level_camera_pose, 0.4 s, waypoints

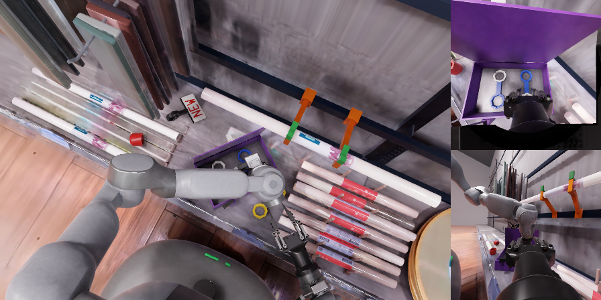R 146 1082 157, -42 -7 90, 90 -10 41, 39. L 88 1266 320, -8 93 37, 91 -9 42, 34. Camera 1291, 0 96 29, 100 0 0
R536770289458493590590490541039 L522816330492593537591491542034

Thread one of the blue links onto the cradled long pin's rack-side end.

R536770289458493590591491541040 L522818330492593536591491541000
